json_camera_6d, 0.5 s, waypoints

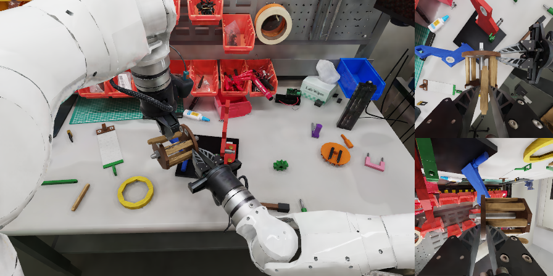R -27 33 648, -55 -63 55, -83 35 -43, 9. L -104 -7 598, 3 65 76, 54 63 -56, 14. Camera 672, 0 -67 -74
{"right": {"position": [-0.027, 0.033, 0.648], "rotation": [-0.075, 0.695, 0.715, -0.829, 0.354, -0.432], "gripper": 0.009}, "left": {"position": [-0.104, -0.007, 0.598], "rotation": [0.839, -0.429, 0.335, 0.544, 0.628, -0.556], "gripper": 0.014}}

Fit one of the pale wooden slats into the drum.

{"right": {"position": [-0.027, 0.033, 0.649], "rotation": [-0.074, 0.695, 0.715, -0.829, 0.356, -0.432], "gripper": 0.000}, "left": {"position": [-0.094, -0.012, 0.614], "rotation": [0.831, -0.435, 0.348, 0.557, 0.624, -0.549], "gripper": 0.000}}
